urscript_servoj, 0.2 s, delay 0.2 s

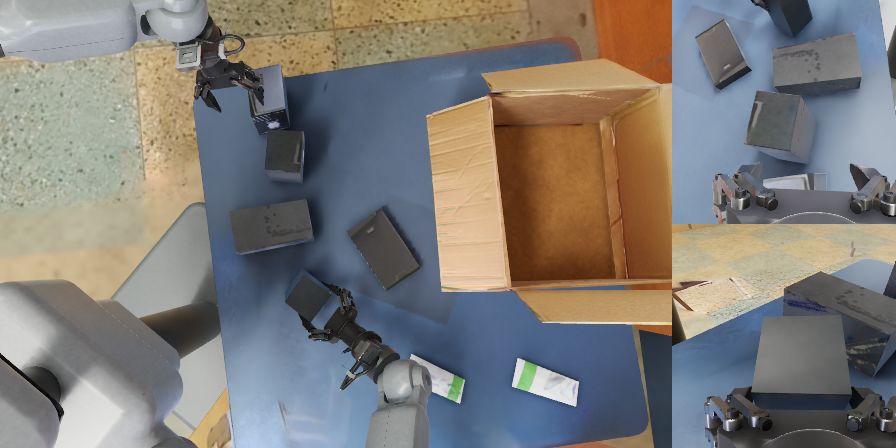R joints 17 11 -98 94 40 29 -44, 301 -218 73, -1 80 -60, 100 6 6, 89. L joints -56 -55 101 -81 -38 -21 63, 516 128 282, -10 -37 -92, -69 69 -20, 89. Camera 386 -208 1438, 6 4 -100, 63 -78 1
servoj([0.3038, 0.1855, -1.7069, 1.6485, 0.6941, 0.5117, -0.7609]) # right
rq_move(2) # right
servoj([-0.9832, -0.9643, 1.7633, -1.4087, -0.6560, -0.3637, 1.0922]) # left
rq_move(2) # left

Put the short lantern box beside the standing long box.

servoj([0.3162, 0.1708, -1.7041, 1.6449, 0.7007, 0.5144, -0.7879]) # right
rq_move(0) # right
servoj([-0.9858, -0.9576, 1.7607, -1.4413, -0.6669, -0.3305, 1.0720]) # left
rq_move(1) # left
